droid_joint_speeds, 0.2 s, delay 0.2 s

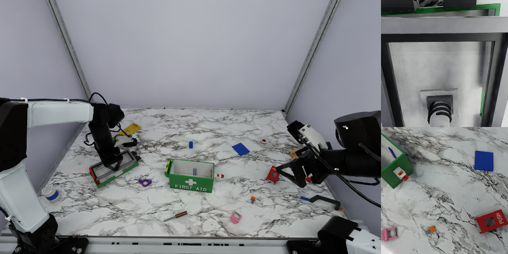R joints 34 37 53 -61 -2 -2, 162 -285 236, 58 43 -69, 60 -80 0, 95. L joints -18 101 70 -60 0 33, 289 301 64, -2 1 -100, -78 -62 1, 77. Camera -175 -1 643, 76 0 -65, 1 -100 1

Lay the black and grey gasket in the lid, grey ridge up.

[0.00, 0.00, 0.00, 0.00, 0.00, 0.00, 0.00, -0.01, 0.00, 0.00, 0.00, 0.00, -0.01, 0.62]
